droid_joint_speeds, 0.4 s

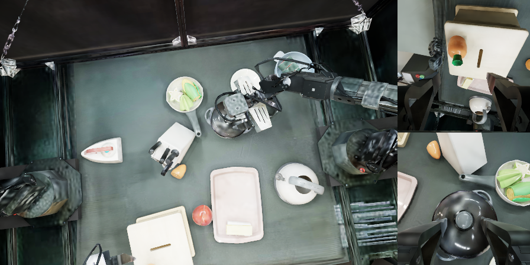R joints -38 2 37 48 38 -87, 147 -111 87, -15 55 -82, 97 26 -1, 51. L joints -45 -14 25 19 57 -63, -209 177 208, -7 -46 -88, 98 15 -16, 62. Camera 12 0 820, 14 -1 -99, -13 -99 -1

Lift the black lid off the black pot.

[0.00, 0.04, -0.01, 0.00, 0.01, 0.01, 0.18, 0.00, 0.00, 0.00, 0.00, 0.00, 0.00, 0.00]
